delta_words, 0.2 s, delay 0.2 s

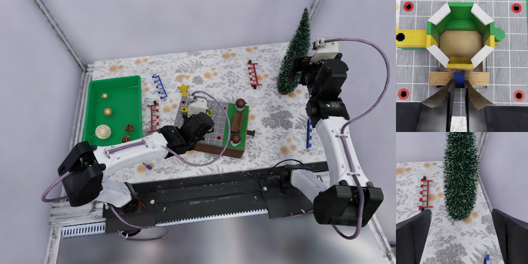R 367 581 553, 12 16 98, 98 -15 -10, 85. L -20 750 409, 16 59 80, 98 0 -19, 13. Camera 881, -2 89 46, 100 2 0

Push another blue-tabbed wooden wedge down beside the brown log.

R open 1 L left 2 down 1 near 3 tipnear 1 tipleft 1 open 17
